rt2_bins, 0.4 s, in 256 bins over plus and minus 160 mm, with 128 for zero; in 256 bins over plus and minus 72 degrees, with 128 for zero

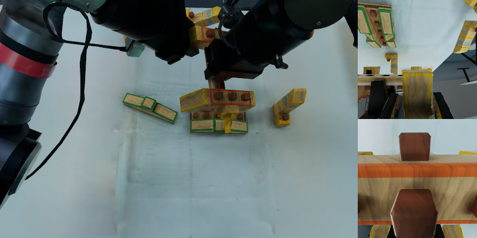R 382 -82 203, -3 39 -92, 15 -91 -39, 31. L 436 -20 245, 16 -66 -74, 99 13 10, 45. Camera 154 0 623, 29 0 -96, 2 -100 1

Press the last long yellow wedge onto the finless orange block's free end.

0 128 128 128 128 128 128 255 126 134 132 128 128 128 0
